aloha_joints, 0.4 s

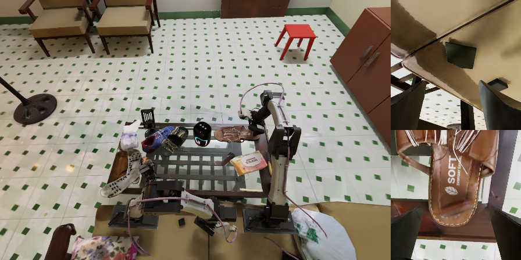R joints -2 143 135 -85 -25 -94, 472 -287 165, -4 43 -90, 100 3 -3, 87. L joints -90 121 68 -38 0 32, 19 -7 50, 1 2 -100, -85 53 0, 68. Camera -134 7 1047, 55 3 -83, 4 -100 -2
[-1.573, 2.109, 1.186, -0.665, -0.006, 0.562, 0.79, -0.036, 2.498, 2.348, -1.479, -0.435, -1.643, 1.00]

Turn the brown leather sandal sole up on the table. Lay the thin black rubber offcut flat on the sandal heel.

[-1.582, 2.122, 1.182, -0.650, -0.007, 0.555, 0.77, -0.041, 2.443, 2.233, -1.390, -0.435, -1.598, 1.00]
